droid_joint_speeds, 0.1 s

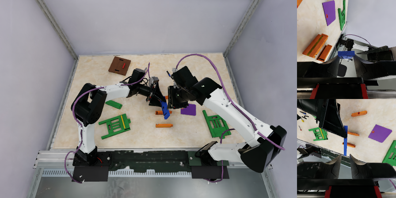R joints 37 74 72 -59 -3 31, 215 -111 201, 33 34 -88, 16 -94 -30, 28. L joints -34 118 74 2 65 -61, 272 -76 135, -24 -93 -27, 12 -31 94, 46. Camera -108 -19 862, 48 3 -88, 0 -100 -3

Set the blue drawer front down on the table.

[0.00, 0.02, 0.04, -0.02, 0.02, 0.00, 0.67, 0.00, 0.02, 0.04, -0.04, 0.03, 0.04, 0.61]
